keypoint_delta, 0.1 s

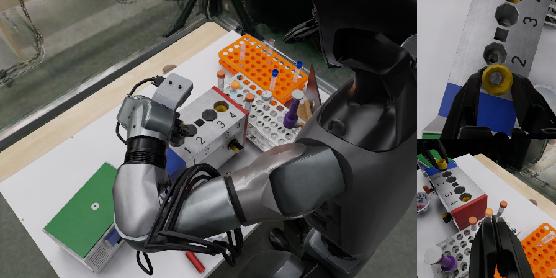R 166 514 586, -90 41 -13, -14 2 99, 0. L -62 591 411, 29 85 43, 85 -3 -53, 30. Camera 773, 0 84 55, 100 0 0

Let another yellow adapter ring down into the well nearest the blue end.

R500500500500500500500500500 L496504501491501507502499499
